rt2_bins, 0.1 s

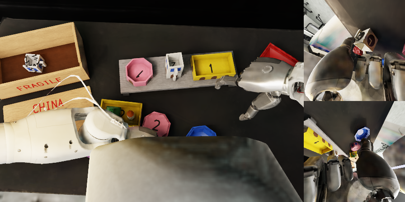R 387 -173 152, -12 18 -98, -82 -57 0, 89, tips -68 -38 201, -69 -145 201, -28 -75 100, -8 -78 93, 10 -86 82. L 190 37 42, -46 -19 -86, 37 -93 0, 43, tips -50 71 197, -49 125 198, -26 77 97, -6 79 93, 13 86 84. Camera 175 37 783, 30 2 -96, 6 -100 0

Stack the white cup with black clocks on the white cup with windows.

0 128 128 128 128 128 128 8 128 128 128 128 128 128 128 128 128 128 128 128 128 128 128 128 128 137 128 128 128 255 128 128 128 128 128 128 128 128 128 128 128 128 128 128 128
